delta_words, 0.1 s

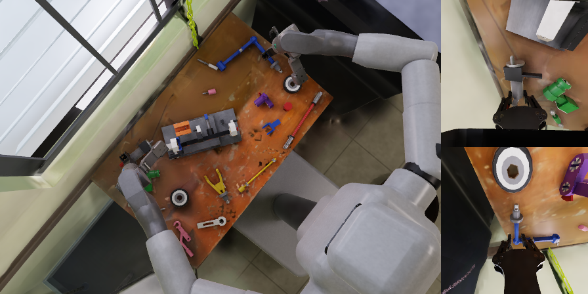R 181 1279 415, -15 97 18, -77 0 -64, 28. L -297 1298 41, -24 93 30, 58 38 -72, 30. Camera 1330, 1 100 7, 100 -1 0

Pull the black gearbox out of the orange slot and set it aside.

R near 1 ccw 1 close 1 L right 0 close 30
